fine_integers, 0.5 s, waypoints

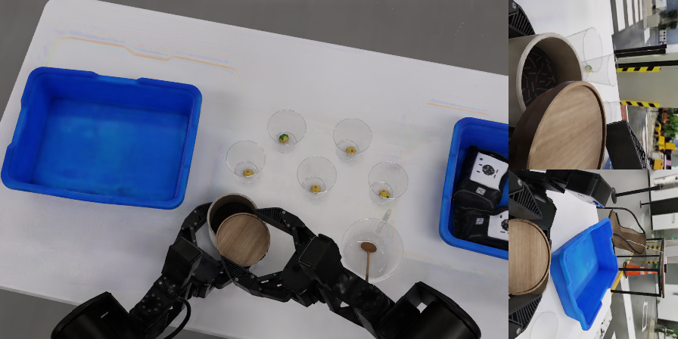R 404 107 130, 35 87 -35, 93 -37 -1, 86. L 460 118 28, 86 -39 -34, -41 -91 0, 89. Camera 149 24 1138, 34 8 -94, 22 -98 0
40368,10692,13021,-17875,-12003,-12367,8591,46008,11759,2798,23383,-5004,16401,8890

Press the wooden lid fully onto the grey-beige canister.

44354,12953,12182,-17841,-12045,-12508,4428,46008,11770,2803,23364,-5114,16418,4730
